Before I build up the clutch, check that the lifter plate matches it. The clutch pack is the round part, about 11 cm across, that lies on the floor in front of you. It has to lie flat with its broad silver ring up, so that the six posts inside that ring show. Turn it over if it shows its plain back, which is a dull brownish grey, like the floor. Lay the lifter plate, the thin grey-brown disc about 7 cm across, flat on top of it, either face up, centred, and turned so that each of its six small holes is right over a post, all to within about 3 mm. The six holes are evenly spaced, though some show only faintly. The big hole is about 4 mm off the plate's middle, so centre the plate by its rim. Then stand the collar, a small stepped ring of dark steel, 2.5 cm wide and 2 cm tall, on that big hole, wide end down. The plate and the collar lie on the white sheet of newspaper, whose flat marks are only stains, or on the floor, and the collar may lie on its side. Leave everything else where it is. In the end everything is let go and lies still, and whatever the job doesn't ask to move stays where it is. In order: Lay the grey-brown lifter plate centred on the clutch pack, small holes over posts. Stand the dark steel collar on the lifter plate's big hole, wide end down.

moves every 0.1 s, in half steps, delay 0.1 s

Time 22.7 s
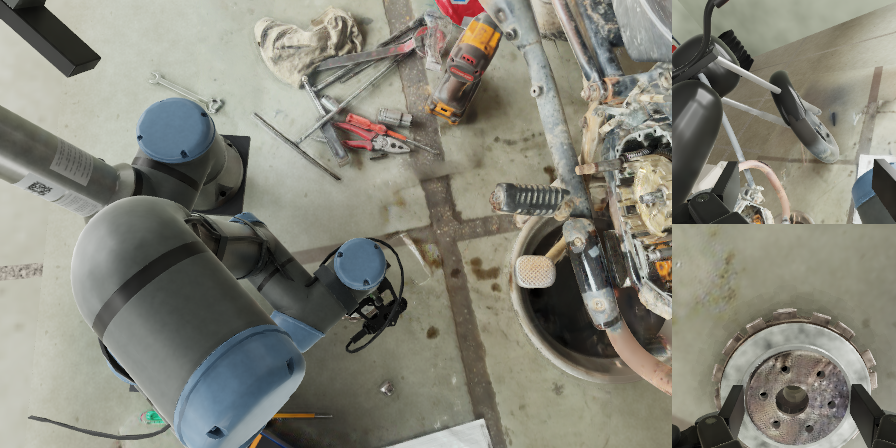C576 R507791287500600500419500441077 L466561271571536440431551449088

hold
hold
hold
hold
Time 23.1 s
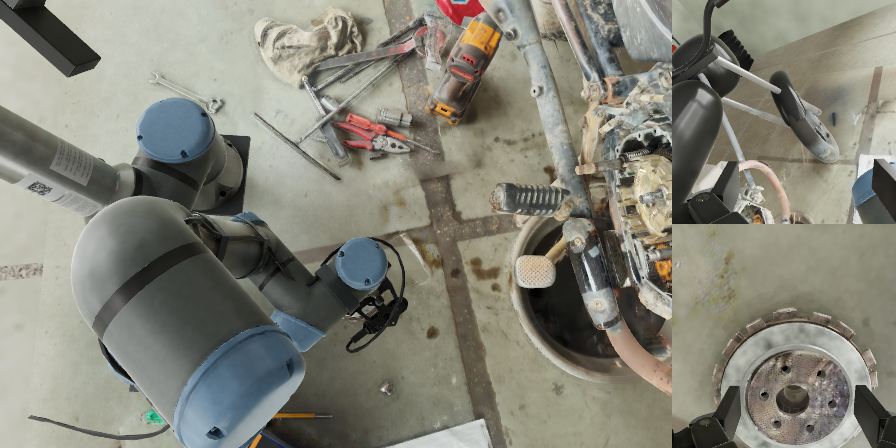C576 R507791287500600500419500441076 L466561271571536440431551449088

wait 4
R500494500
R500488500
R502478500
R502474502
R504472502
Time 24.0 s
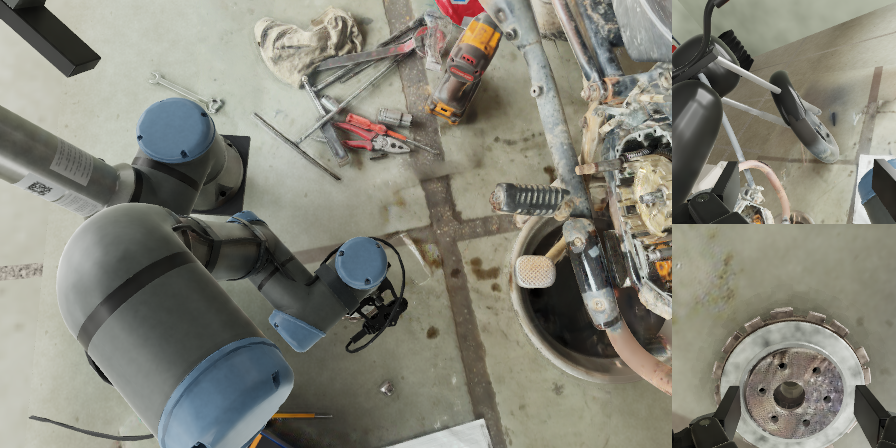C576 R507788286500600499419499441076 L466561271571536440431551449088

R502472502
R504476502
R502478502
R502488502
